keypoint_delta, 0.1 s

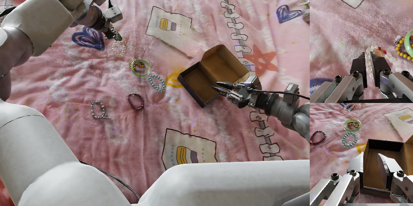R 345 717 460, -67 49 56, 64 0 77, 24. L 13 783 670, 49 81 31, 54 0 -84, 7. Camera 873, 16 87 46, 98 -18 0

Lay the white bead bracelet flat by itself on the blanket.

R500500500497500497503500504 L476524508488499522493499506
